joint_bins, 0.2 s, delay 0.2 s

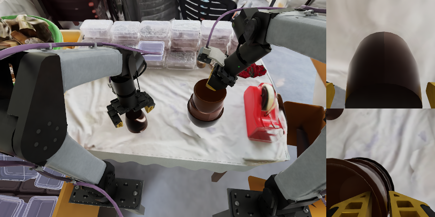R joints 14 99 79 -58 -30 -56, 329 -65 145, 6 52 -85, 96 -27 -9, 13. L joints -11 88 54 -58 1 -49, 235 183 63, -3 -1 -100, 62 -79 -2, 91. Camera -75 31 570, 57 9 -82, 10 -99 -4

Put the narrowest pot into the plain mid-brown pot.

128 128 128 128 128 128 103 129 128 128 128 129 129 84
